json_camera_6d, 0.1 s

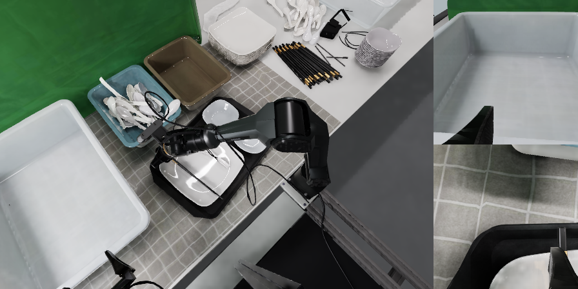R -168 18 758, -36 10 93, 64 -70 32, 23. L -282 287 508, -68 -57 46, 73 -62 30, 98. Camera 774, 0 -41 -91
{"right": {"position": [-0.168, 0.018, 0.758], "rotation": [-0.679, -0.708, -0.193, 0.638, -0.699, 0.322], "gripper": 0.023}, "left": {"position": [-0.282, 0.287, 0.508], "rotation": [-0.107, -0.539, -0.836, 0.726, -0.617, 0.305], "gripper": 0.098}}

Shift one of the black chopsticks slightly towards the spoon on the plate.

{"right": {"position": [-0.172, 0.019, 0.766], "rotation": [-0.680, -0.706, -0.197, 0.635, -0.702, 0.322], "gripper": 0.022}, "left": {"position": [-0.283, 0.287, 0.508], "rotation": [-0.107, -0.539, -0.836, 0.726, -0.617, 0.305], "gripper": 0.100}}
